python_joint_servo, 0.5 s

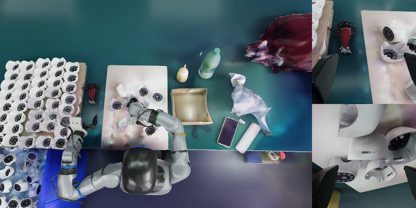R joints -99 -11 79 25 -17 11 78, 329 50 94, 34 -6 -94, 41 91 9, 81. L joints 47 72 61 -27 -89 36 -3, 259 301 176, 90 -11 -42, -8 -99 8, 81. Camera 42 -46 1087, 29 1 -96, 1 -100 -1
right.servo_j([-1.733, -0.187, 1.384, 0.433, -0.303, 0.185, 1.367])
right.gripper.move(0.081)
left.servo_j([0.821, 1.249, 1.064, -0.473, -1.554, 0.623, -0.048])
left.gripper.move(0.081)

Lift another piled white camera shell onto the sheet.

right.servo_j([-1.655, -0.086, 1.451, 0.656, -0.347, 0.096, 1.234])
left.gripper.move(0.082)
